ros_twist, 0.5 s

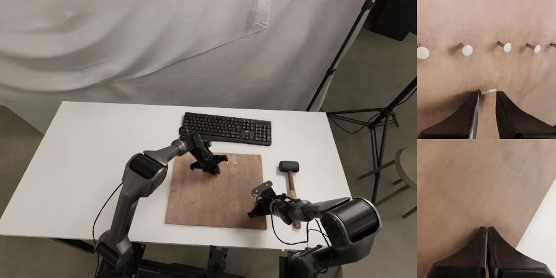R 222 -185 21, 41 24 -88, 51 -86 1, 0. L 349 -5 29, -9 -46 -88, 7 -89 46, 16. Camera -104 15 946, 56 2 -83, 5 -100 1

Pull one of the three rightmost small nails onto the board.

right_twist: {linear: {x: 0.000, y: 0.001, z: -0.001}, angular: {x: 0.00, y: 0.00, z: 0.00}}
right_gripper: {position: 0.000}
left_twist: {linear: {x: 0.006, y: -0.019, z: 0.034}, angular: {x: 0.22, y: -0.62, z: -0.20}}
left_gripper: {position: 0.016}
